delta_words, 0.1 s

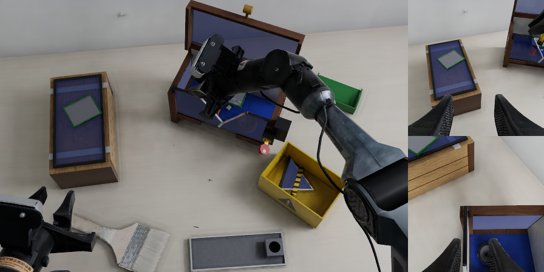R -11 782 503, -66 69 30, 40 -1 91, 25. L -225 668 228, 13 46 88, 99 2 -15, 38. Camera 950, 0 89 45, 100 0 0

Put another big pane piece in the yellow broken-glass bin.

R left 7 up 7 near 7 tipnear 1 ccw 2 tipleft 1 open 1 L right 0 tipaway 0 open 1
